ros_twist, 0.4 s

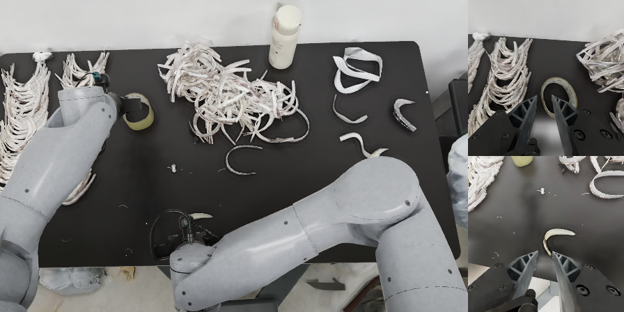R 280 122 70, 41 15 -90, 8 -99 -13, 23. L 603 280 85, 51 4 -86, 7 -100 -1, 24. Camera 165 22 925, 33 -2 -94, -6 -100 0

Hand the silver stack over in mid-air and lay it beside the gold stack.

right_twist: {linear: {x: 0.023, y: -0.065, z: 0.006}, angular: {x: -0.05, y: -0.04, z: 0.06}}
right_gripper: {position: 0.024}
left_twist: {linear: {x: -0.029, y: -0.020, z: 0.011}, angular: {x: 0.04, y: -0.03, z: -0.22}}
left_gripper: {position: 0.024}
